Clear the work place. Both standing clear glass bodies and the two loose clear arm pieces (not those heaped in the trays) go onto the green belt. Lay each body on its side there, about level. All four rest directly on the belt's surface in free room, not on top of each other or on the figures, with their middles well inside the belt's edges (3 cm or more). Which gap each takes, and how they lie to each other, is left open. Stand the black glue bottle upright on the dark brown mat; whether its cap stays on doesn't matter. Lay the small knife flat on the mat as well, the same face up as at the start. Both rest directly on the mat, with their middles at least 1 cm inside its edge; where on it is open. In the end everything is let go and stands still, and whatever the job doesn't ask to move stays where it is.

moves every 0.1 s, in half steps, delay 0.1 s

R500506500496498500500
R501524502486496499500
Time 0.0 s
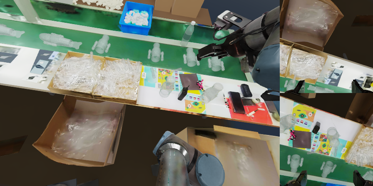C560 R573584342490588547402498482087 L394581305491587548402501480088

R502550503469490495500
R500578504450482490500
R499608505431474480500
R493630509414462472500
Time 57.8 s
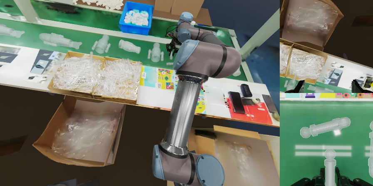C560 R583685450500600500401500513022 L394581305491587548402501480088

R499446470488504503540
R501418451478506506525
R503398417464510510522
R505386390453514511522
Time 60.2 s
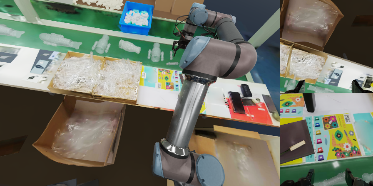C560 R587663418489591461403499525062 L394581305491587548402501480088

R529492281458512511500
R519488271458512511500
R508484275459512513500
R501484284460512512500
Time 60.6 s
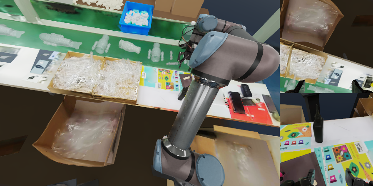C560 R591662389482582445405500531062 L394581305491587548402501480088

R496484319467510510500
R496488375477506509500
R497492423487504505500
R497496460492502502500
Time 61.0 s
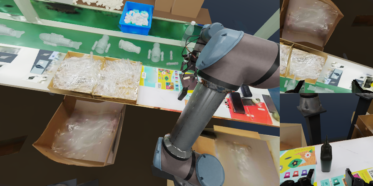C560 R591660367476572435406500535062 L394581305491587548402501480088

R499498482
R499498491
hold
hold
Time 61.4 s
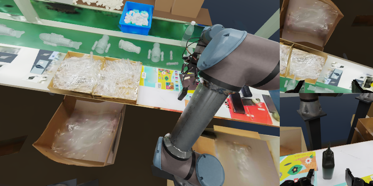C560 R591660364475571434406500535062 L394581305491587548402501480088

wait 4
R497508495
R495516487503498501500
R492522479
R491526473501496502500
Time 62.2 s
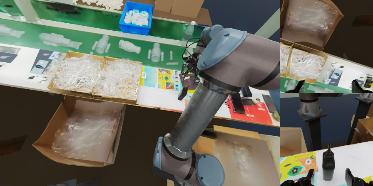C560 R591660363475571434406500535062 L394581305491587548402501480088

R490528471
R490530471
R489530469
R489532469
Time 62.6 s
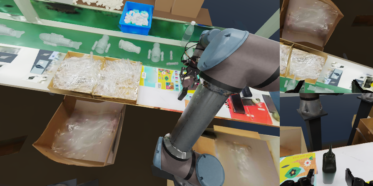C560 R590663360476571433406500534062 L394581305491587548402501480088

R489532469
R489532469
R489530469
R489530469
